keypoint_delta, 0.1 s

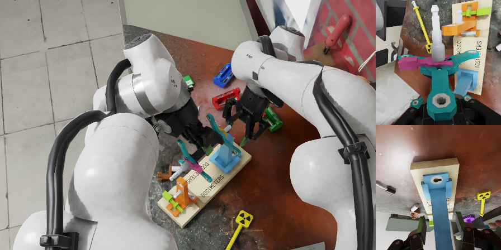R 134 1084 610, -35 85 -38, 73 -1 -68, 54. L 44 990 523, 44 84 -31, -62 54 57, 22. Camera 1208, 0 86 51, 100 0 0

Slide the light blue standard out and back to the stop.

R497506497496501505503501499 L501499497512490490485514515
